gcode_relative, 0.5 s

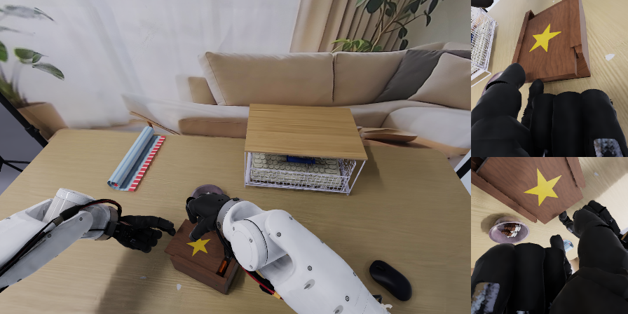R 400 80 162, -20 69 -70, -98 -11 17, 31, tips -2 -124 208, 9 -161 201, -20 -127 106, -7 -125 94, 13 -116 90. L 437 158 89, 22 -97 -3, 2 4 -100, 21, tips -13 139 205, 3 163 199, -19 130 106, -5 129 94, 12 123 88. Camera 93 -24 719, 70 1 -72, 1 -100 -1

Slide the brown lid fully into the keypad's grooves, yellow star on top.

T1 G91 G1 X0.0 Y0.0 Z0.0 A0.0 B0.0 C0.0 S34.0
T2 G91 G1 X-9.2 Y-19.6 Z-0.3 A0.0 B0.0 C0.0 S23.8
